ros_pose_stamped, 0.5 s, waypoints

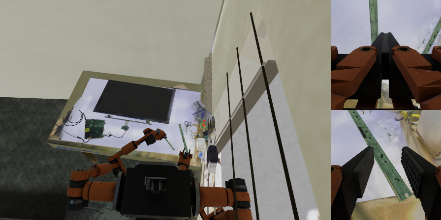R 397 -189 36, 81 -20 -55, -24 -97 0, 34. L 495 -13 51, 29 -36 -89, 55 -69 46, 0. Camera -130 -39 1408, 55 2 -84, 4 -100 0
right_pose: {position: {x: 0.3970, y: -0.1885, z: 0.0359}, orientation: {x: 0.874, y: -0.108, z: 0.470, w: 0.059}}
right_gripper: {position: 0.0341}
left_pose: {position: {x: 0.4953, y: -0.0130, z: 0.0511}, orientation: {x: 0.917, y: 0.319, z: 0.080, w: 0.226}}
left_gripper: {position: 0.0000}

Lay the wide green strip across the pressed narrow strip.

right_pose: {position: {x: 0.3966, y: -0.1882, z: 0.0278}, orientation: {x: 0.879, y: -0.108, z: 0.461, w: 0.060}}
right_gripper: {position: 0.0357}
left_pose: {position: {x: 0.4959, y: -0.0149, z: 0.0530}, orientation: {x: 0.917, y: 0.318, z: 0.081, w: 0.228}}
